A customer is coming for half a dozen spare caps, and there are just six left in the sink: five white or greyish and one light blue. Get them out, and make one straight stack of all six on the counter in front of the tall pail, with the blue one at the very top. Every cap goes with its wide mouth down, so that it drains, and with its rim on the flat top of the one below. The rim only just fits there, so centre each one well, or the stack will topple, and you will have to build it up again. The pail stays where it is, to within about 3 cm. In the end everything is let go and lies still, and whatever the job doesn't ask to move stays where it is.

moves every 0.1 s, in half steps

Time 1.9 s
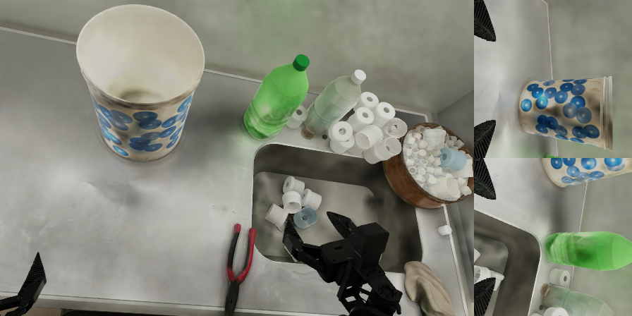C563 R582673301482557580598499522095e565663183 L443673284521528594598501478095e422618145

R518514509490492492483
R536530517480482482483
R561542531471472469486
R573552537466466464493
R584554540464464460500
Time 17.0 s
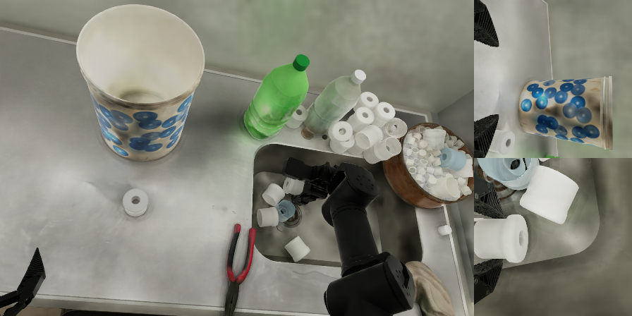C563 R611745339497598522527480594053e588638254 L442673284520528594598501479082e421618145

R500500500500500500487 L500500500500500500493e436490515
R500502498500500500488 L507502496
R500502498500500500488 L504504497
R501470496500500500488 L517500505500506498500e449500520
R503436493 L533498512499510496500e435508531
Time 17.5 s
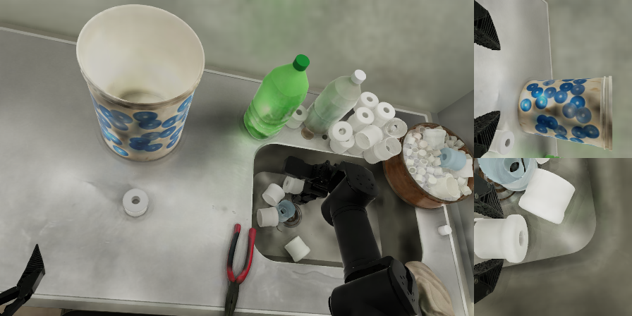C563 R611741339498598521527480594053e592638250 L444673284522528593597501477078e410618149

R496404489503502504490 L553494518499518494500
R487386484505504507490 L558490523498520492500
R460382483512508518490 L565484530500522492500
R441388481515512526490 L572482533500524492500
R432396477516514529490 L576482534500526492500
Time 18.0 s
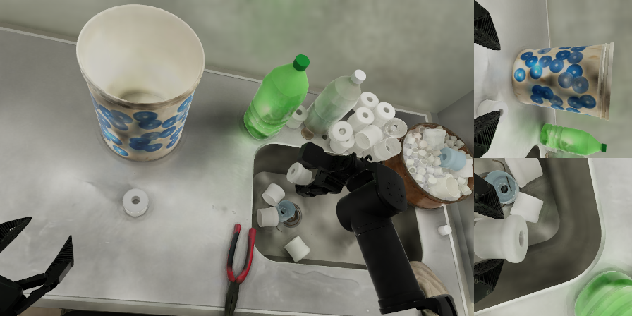C563 R602715337487595529536477590053e607635234 L458672289539528588592494461078e401626157

R428396478516514529490 L576480536500526492500
R420402479518514531490 L576480536500526490500
R410408477519514533490e500526437 L578480535502526489500
R398428471519516535490e479548435 L576482536502526491500
R382442470520518539490 L576484536500526492500
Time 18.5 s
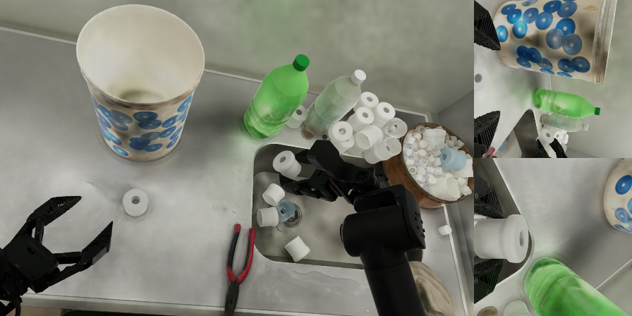C563 R578688332465579551558476578053e607641217 L479669298562525574578485440078e396643176

R371464467520518539490 L575482538500524492500
R367474469520518541490 L574482536500524492500
R362482464519516543490 L574482536500526492500
R365482466520518541490 L573484537500526492500
R365480466520518541490 L564486534500522492500
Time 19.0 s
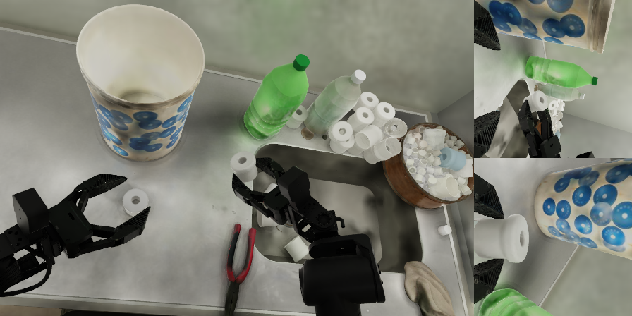C563 R546680327453552571577484562052e587658199 L497667306579521558562479424078e398656197

R362482464519518543490 L559488531500520492500
R377486467516516538490 L550494525501518494500
R390490469513512534490 L541498520501514494500
R420492477509508525490 L530500516499510496500
R444500483505506517490e495492473 L523502512499508496500
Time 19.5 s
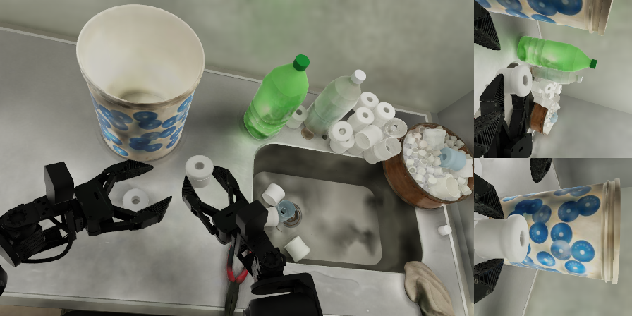C563 R520675321452527583586498551052e564664183 L508666311586517547550476417078e402661210

R472500491504504507490e518492488 L513500506
R486510491 L506500501
R497504496
hold
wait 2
L528504519
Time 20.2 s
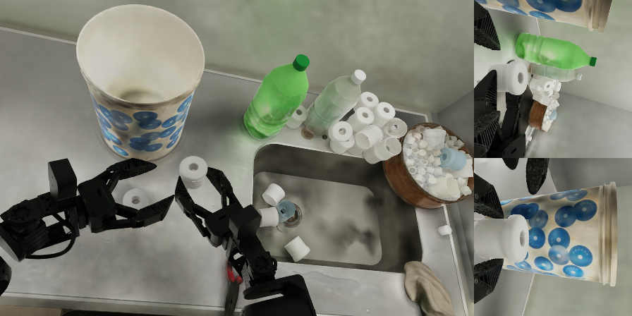C563 R518676321452525584587500550052e566663182 L509666311587517546549475416078e403661212

L552508537502502498500
L565506540
L562508535
L550506525
L534504520
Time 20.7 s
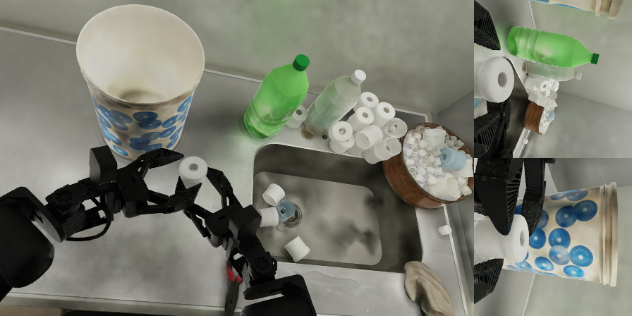C563 R518676320452526584587499550052e566663182 L523668320588515545548475416078e414665222

L516502511
L505502505
hold
hold
hold
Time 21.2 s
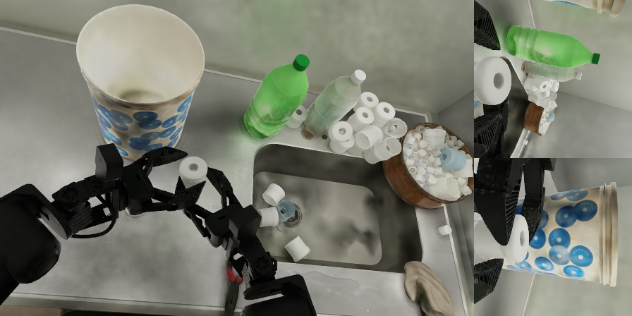C563 R518676320452526584587499550052e566663182 L524668321588515545548475416078e416666224

L500500500500498500466
L500500500500498500466
L502500498500500500472
L500500500500500500487
L500500500500500500487
L500500500500500500487
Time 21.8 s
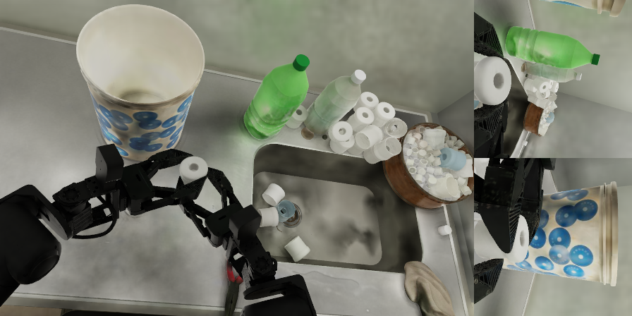C563 R518676320452526584587499550052e567663182 L524668321587515546548475416058e416666223

R500500498500500500526
R500500498500500500526
R500500500500500500521e532494506
R500500502500500500509e539494511
R518492476
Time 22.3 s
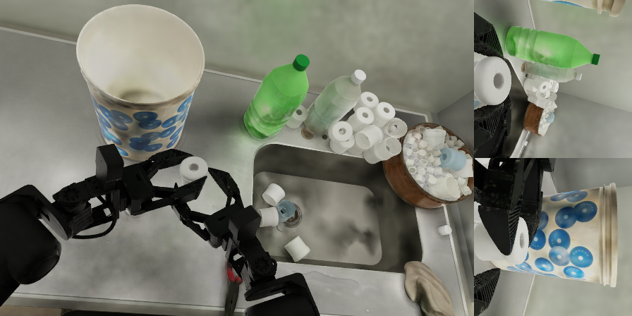C563 R518676320451526584586500550077e571662183 L524668321587515546548475416058e416666223

R533484449
R566494432491500494500 L485494497504508501490
R589508427479500488500 L471486496509516504490
R615526451467498476500e570464492 L444516493516526509490
R625542473457496470500e583482547 L431544483520534510490
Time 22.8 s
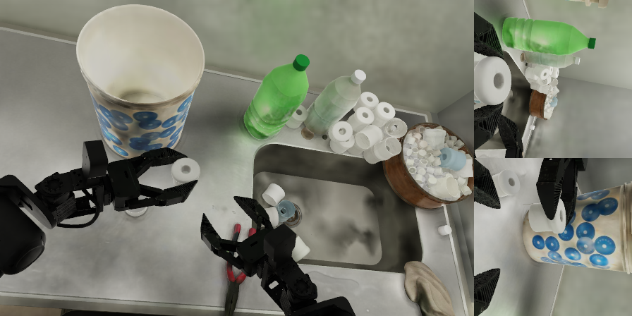C563 R536680303452547574585502553077e583652174 L518668317594514532534484407058e408663226

R633534492460496465500 L420566479517532513490
R632528498461496467500 L422558475516530511490
R632528498461494467500 L422548475514524507490
R635530500460496465500 L422540477509518506490
R634534496458496465500 L437530482507512507490
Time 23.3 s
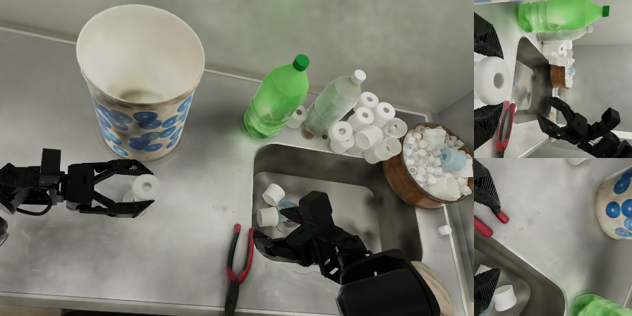C563 R565690299466581549583501556077e604645195 L502679310598517512512498401058e398657227

R629536495457494468500 L453522489505508505490
R629548495457494468500 L476510494
R625558493459496467500 L488506502
R609576493463496469500 L496500501
R593588496468496472500 L496500501
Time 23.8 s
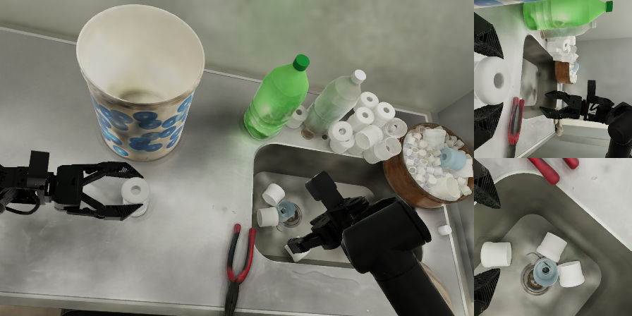C563 R594707294488599511580503560077e618626218 L496682309598519509509500400058e396655226

R565588497474496481500 L496500501
R545584501481498485500 L496500501
R527564503486498491500 L496500501
R515546501491500494500
R509520506
